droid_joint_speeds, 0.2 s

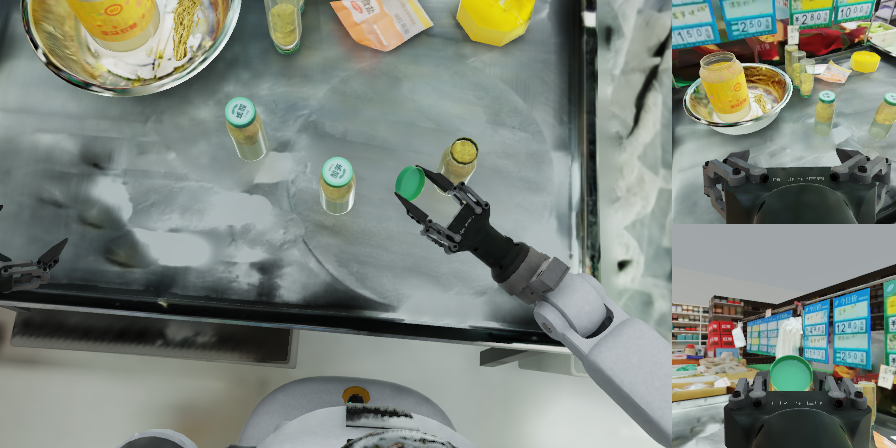R joints -58 32 -18 111 46 26 -15, 420 -37 276, 54 83 15, 84 -54 0, 50. L joints 142 -52 -114 -121 -51 35 51, 304 472 331, 75 -28 -60, -36 -93 -2, 102. Camera 93 45 1263, 25 2 -97, 9 -100 0

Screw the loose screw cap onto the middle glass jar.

[0.07, 0.25, -0.03, -0.14, -0.03, 0.08, -0.11, 0.93, 0.00, 0.00, 0.00, 0.00, 0.00, 0.00, 0.00, 0.00]
